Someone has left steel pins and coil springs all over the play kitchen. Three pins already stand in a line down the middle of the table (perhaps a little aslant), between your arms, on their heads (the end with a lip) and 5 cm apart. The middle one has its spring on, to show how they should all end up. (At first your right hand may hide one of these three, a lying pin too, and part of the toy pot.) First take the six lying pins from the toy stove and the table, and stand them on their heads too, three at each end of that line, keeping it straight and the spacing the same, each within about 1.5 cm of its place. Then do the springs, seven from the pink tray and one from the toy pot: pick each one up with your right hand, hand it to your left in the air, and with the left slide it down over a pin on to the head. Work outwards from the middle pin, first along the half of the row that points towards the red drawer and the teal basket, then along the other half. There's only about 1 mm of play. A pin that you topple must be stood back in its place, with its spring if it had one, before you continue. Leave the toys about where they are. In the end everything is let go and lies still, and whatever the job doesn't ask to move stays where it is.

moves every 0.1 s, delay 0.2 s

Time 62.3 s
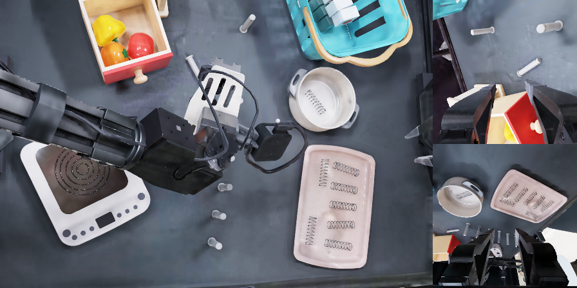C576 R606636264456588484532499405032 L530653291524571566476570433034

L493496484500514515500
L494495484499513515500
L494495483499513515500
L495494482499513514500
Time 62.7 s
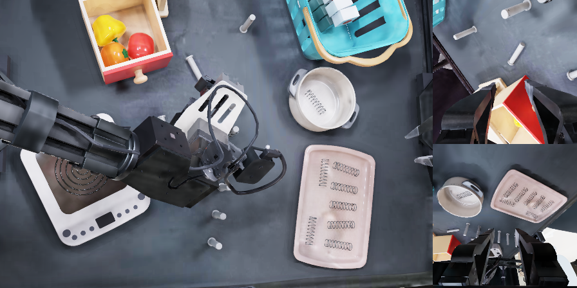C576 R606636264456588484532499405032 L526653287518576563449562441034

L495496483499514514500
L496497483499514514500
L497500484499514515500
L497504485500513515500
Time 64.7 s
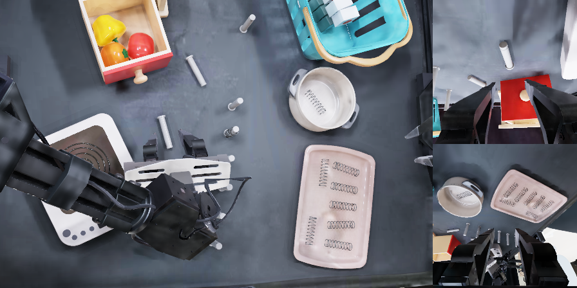C576 R606636264456588484532499405032 L515666271496580560400501491034

L502504498
L502503499
L502502498
L502502498
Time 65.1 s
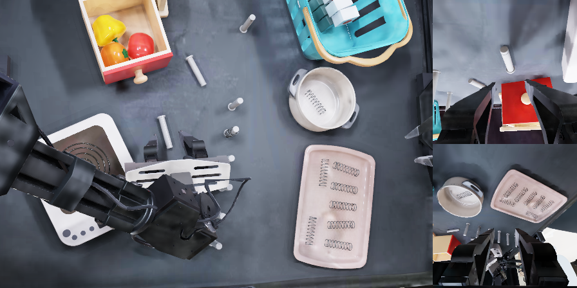C576 R606636264456588484532499405032 L516667271496580559400501492034

L502501498
hold
hold
hold
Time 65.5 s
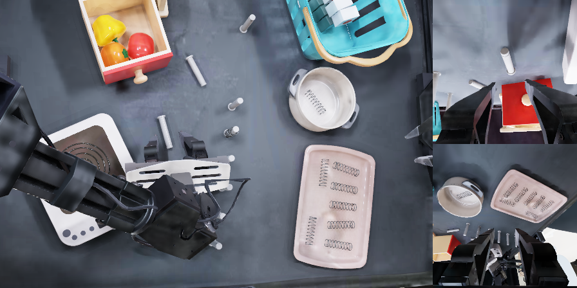C576 R606636264456588484532499405032 L516667271496581559400501492034

L500504499500501500500
L501508498
L501513498500502500500
L500516499
L499512500
L498511501
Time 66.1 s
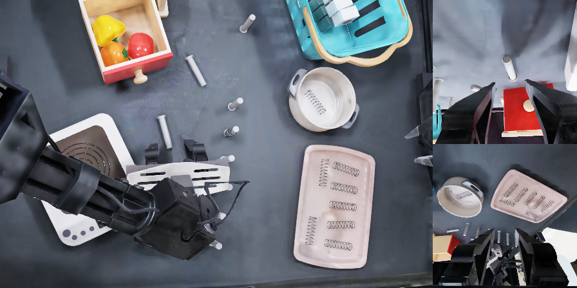C576 R606636264456588484532499405032 L517671270498581558400502493034

L497510502
L497510502
L497507503
L497507503
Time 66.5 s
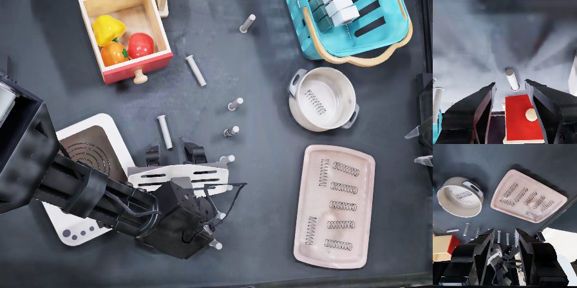C576 R606636264456588484532499405032 L517674269498581558400502493034

L496508503
L496507503
L496506503
L496506503
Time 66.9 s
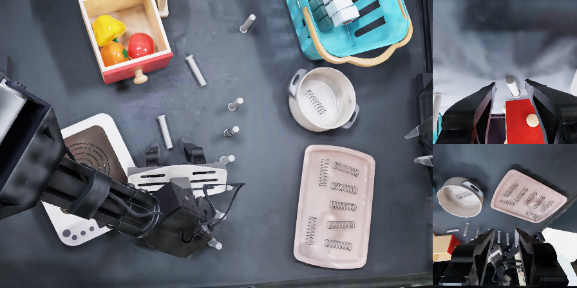C576 R606636264456588484532499405032 L517677269498581558400502493034

L496505503
L496505503
L496505503501500501466
L496505503501500501466
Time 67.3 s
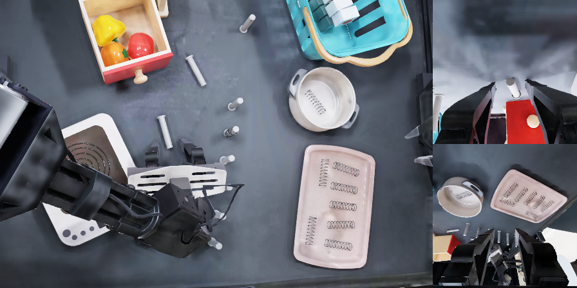C576 R606636264456588484532499405032 L517677269498581559400502494035

L497505502500500501479
L498505502500500501491
L498505502500500501491
L499504502499500501491
